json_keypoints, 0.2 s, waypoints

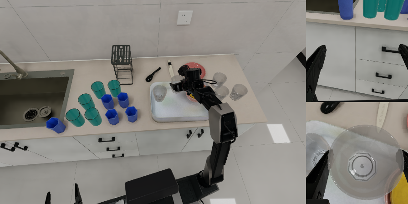R 511 -323 141, 80 11 -59, 13 -99 0, 85. L 126 341 86, 100 1 -2, 1 -100 1, 106. Camera -3 -3 869, 49 -16 -85, -28 -96 2
{"right": {"points": [414.5, -335.6, 212.1, 503.6, -270.7, 141.4, 517.8, -374.7, 141.6]}, "left": {"points": [6.2, 340.0, 88.8, 126.9, 278.2, 86.6, 125.5, 404.2, 85.9]}}

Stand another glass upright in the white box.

{"right": {"points": [413.3, -327.4, 166.3, 509.1, -290.8, 96.4, 512.3, -354.6, 96.5]}}
